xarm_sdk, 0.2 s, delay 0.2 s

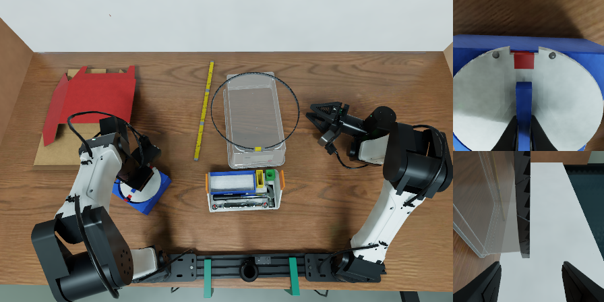R 442 -197 112, 41 91 1, -1 0 100, 48. L 242 322 71, 0 3 -100, -51 -86 -3, 9. Camera 32 53 820, 37 2 -93, 0 -100 -2
right.set_servo_cartesian([441.6, -196.7, 112.5, 89.7, 0.5, 155.6])
right.set_gripper_position(437)
left.set_servo_cartesian([242.1, 321.6, 71.1, -178.3, 0.7, -30.7])
left.set_gripper_position(87)

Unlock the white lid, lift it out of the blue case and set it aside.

right.set_servo_cartesian([445.3, -200.1, 112.5, 89.8, 0.0, 153.6])
right.set_gripper_position(439)
left.set_servo_cartesian([236.4, 328.8, 87.8, -180.6, 0.5, -27.4])
left.set_gripper_position(0)
